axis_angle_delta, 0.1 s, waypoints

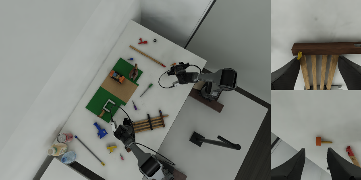R 256 -346 58, 26 -48 -83, 59 77 -26, 36. L 306 153 21, -17 -18 -97, 68 -73 2, 65. Camera 291 131 1440, 8 -14 -99, -86 -50 0

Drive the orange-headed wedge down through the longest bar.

right position: 0.8 -1.1 -2.2; rotation: 0.24 0.09 0.97 1.1; gripper: 2.3
left position: -0.2 0.0 -0.1; rotation: 0.71 0.62 -0.34 0.5; gripper: 2.5
